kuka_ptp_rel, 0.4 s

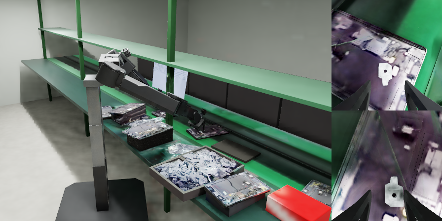R joints -62 5 99 -52 -82 -18 31, 578 35 32, 45 29 -84, 56 -83 1, 45. L joints 32 -79 -78 87 62 -16 0, 339 434 73, 56 -38 -74, -57 -83 0, 45. Camera 95 -1756 842, 13 93 -34, 99 -13 0

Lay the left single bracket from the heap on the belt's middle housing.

R: PTP_REL {A1 -2.73, A2 1.75, A3 -0.72, A4 -7.18, A5 -0.32, A6 -4.28, A7 2.82}
R: GRIP(46.2)
L: GRIP(45.8)
